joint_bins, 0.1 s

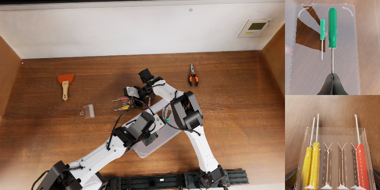R joints 28 146 111 -37 -48 -66, 419 103 15, -15 75 -64, 98 19 -1, 75. L joints -47 76 45 -22 6 10, 220 -14 118, 30 -50 -81, -85 -52 0, 1. Camera -1 55 940, 45 -3 -89, -5 -100 1

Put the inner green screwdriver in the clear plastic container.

128 128 128 128 128 128 164 128 134 123 138 128 128 0
